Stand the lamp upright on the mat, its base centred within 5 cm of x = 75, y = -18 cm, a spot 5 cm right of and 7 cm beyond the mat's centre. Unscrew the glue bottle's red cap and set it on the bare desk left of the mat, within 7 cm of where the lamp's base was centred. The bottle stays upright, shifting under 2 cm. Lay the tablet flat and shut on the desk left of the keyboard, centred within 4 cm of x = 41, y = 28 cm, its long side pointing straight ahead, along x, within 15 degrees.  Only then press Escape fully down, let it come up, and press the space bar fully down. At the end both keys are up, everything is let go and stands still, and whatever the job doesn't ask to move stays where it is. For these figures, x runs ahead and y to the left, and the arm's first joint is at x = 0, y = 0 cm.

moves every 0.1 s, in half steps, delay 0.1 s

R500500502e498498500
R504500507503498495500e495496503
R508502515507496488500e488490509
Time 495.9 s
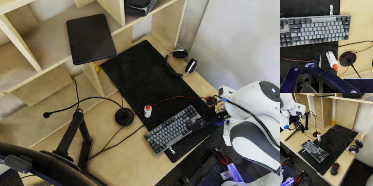C562 R562694314468595505419475447088e651615214

R513502526511494479500e480484517
R513500538517492469500e469476524
R513494552522490462500e459470535
R510488566524488455500e449464543
R506482575527488450500e441460552
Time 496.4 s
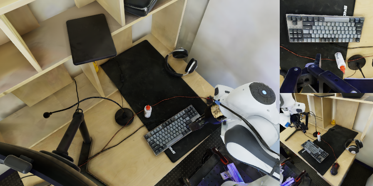C562 R565695319484598514420496440088e648613217

R500474584530486447500e434458559
R493466590534484444500e429458563
R483458597538480443500e424460568
R469450602541478442500e419464571
R452442605543476442500e413466575
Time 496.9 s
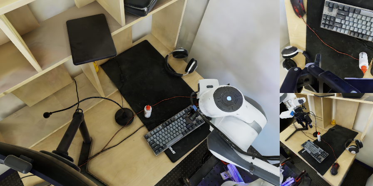C562 R565690335513592538435537434088e637607225

R431434605548476445500e410470578
R410428604549474449500e407476581
R389424601552470452500e405482583
R369422596553468456500e405488583
R350420586554466462500e405494583
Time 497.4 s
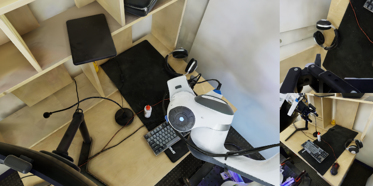C562 R549678352527566570467575442088e623603237

R333422574554466468500e407500581
R321424560552464475500e410504580
R314428546551464481500e414510577
R311432534549462488500e417514572
R313438519546464493500e420518567
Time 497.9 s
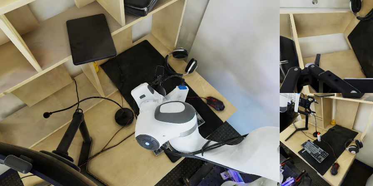C562 R516665361512534593494594466088e609603249

R319442507542466496500e425520562
R329446499539468499500e429522556
R341450492535470502500e437524553
R359456489530472505500e445522546
R382460490524476506500e455522542
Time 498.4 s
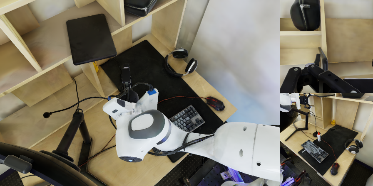C562 R485657358489511599503599489088e598606257

R406464494520482507500e462518536
R427468497516488506500e470516528
R451476502512492507500e477512522
R470480505508496506500e485508516
R485484506507500504500
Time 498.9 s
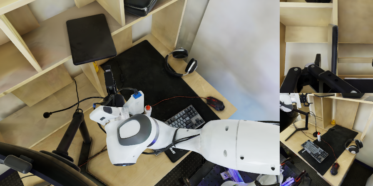C562 R472654356479503598502600497088e593608261

R492484508505502505500
R494484508505502505500
R496486509
R496486509
R498490507
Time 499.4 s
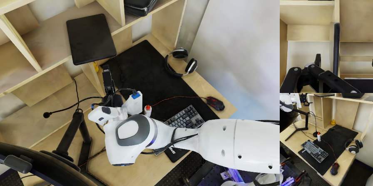C562 R471653356479502598501600499088e592609262

R497494505
hold
hold
hold
hold
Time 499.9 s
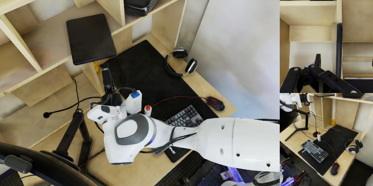C562 R471652357479500598499600500088e592609263

hold
R499500506500500498460
R496498516500500498460
R489498540500500498460
R482498560500498498467
R475500574500498498477
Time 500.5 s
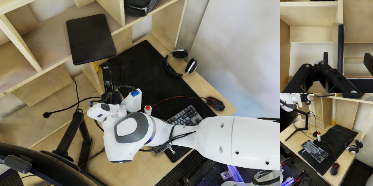C562 R471651360480499598499600501055e591610265

R473502577497498497487
R471506567495496497500
R474504544497496495500
R476504535497494495500
R476502529497494495500
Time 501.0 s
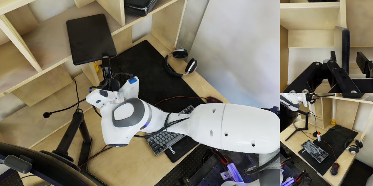C562 R469651372481499598497600501042e588613271

R480502528496494493500
R482502527498494492500
R483502525498494492500
R484502520499494494500
R484504518497494495500
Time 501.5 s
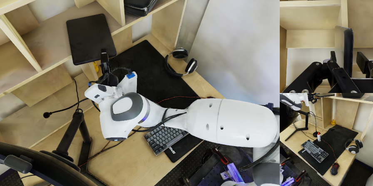C562 R467651376481499598497600501042e586615273

R484502518497494495500
R485502516496494493500
R486502512498494492500
R487502507498494492500
R488504503498494492500
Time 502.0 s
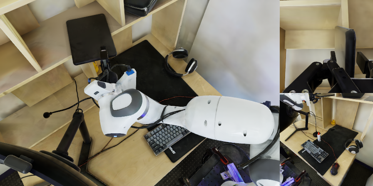C562 R467651379481499598497600500042e585616275

R490502500499494494500
R490502500499494494500
R490502500499494494500
R492500502499496494500
R496500499
